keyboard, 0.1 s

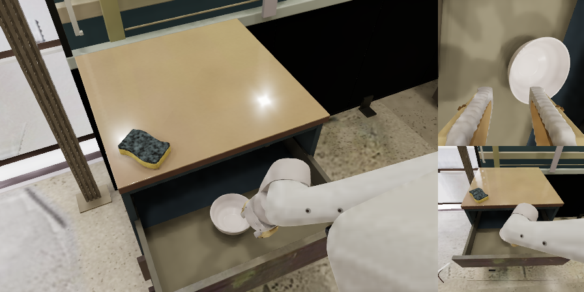R 77 808 466, -22 93 29, -56 -36 74, 44. Camera 939, 0 74 67, 100 0 0

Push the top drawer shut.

> d7 r16 s14 e1 x1
